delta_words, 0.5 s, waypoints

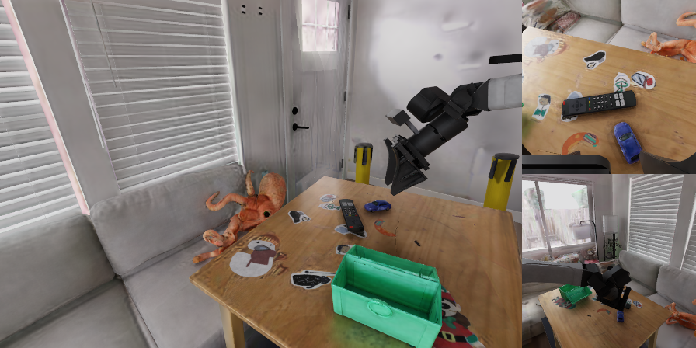R 309 276 562, -73 67 14, 28 11 96, 74. Camera 358, -3 36 93, 100 8 0

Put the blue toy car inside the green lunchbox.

R right 27 down 8 away 19 tipaway 4 ccw 6 tipright 5 open 1
